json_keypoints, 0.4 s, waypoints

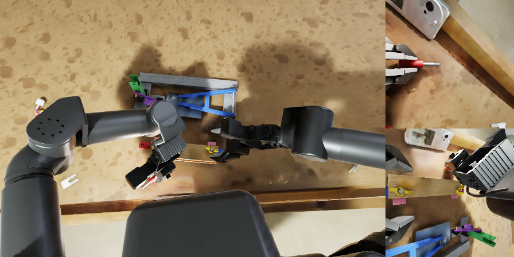R 317 -89 125, 16 69 -71, 98 -22 1, 79. L 248 119 24, -23 33 -91, 82 57 0, 16. Camera 146 -2 848, 30 -4 -95, -11 -99 0
{"right": {"points": [297.6, -171.2, 209.8, 268.4, -78.0, 124.4, 364.7, -99.4, 125.2]}, "left": {"points": [275.9, 78.8, 133.9, 262.8, 129.0, 24.2, 233.4, 108.5, 24.2]}}

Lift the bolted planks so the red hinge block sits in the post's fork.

{"right": {"points": [295.5, -92.8, 190.8, 265.3, 0.4, 105.4, 363.0, -21.0, 106.0]}, "left": {"points": [290.4, 106.4, 173.9, 274.3, 139.8, 59.4, 264.1, 122.7, 57.5]}}
